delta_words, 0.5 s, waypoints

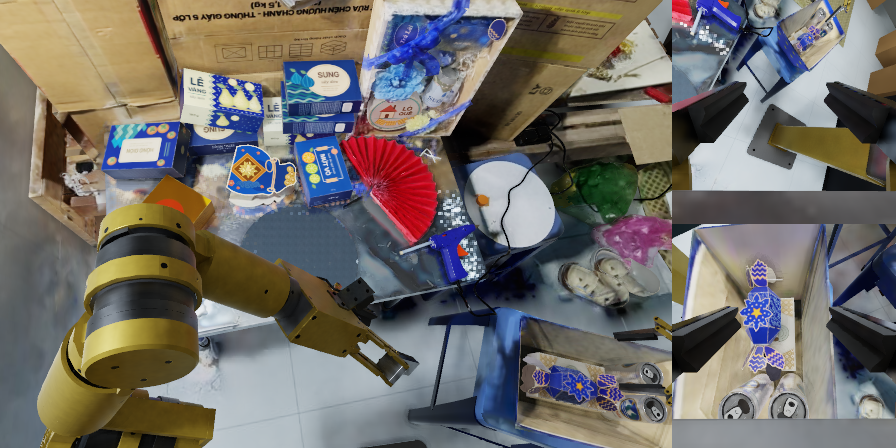R 651 796 56, -53 85 4, 21 9 97, 85. L 144 580 65, 65 76 -9, 47 -49 -74, 78. Camera 850, 11 92 37, 99 -12 0

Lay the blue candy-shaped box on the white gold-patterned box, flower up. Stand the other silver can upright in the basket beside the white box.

R right 12 up 33 away 29 tipaway 1 ccw 1 tipright 6 open 1 L right 0 tipnear 1 open 2
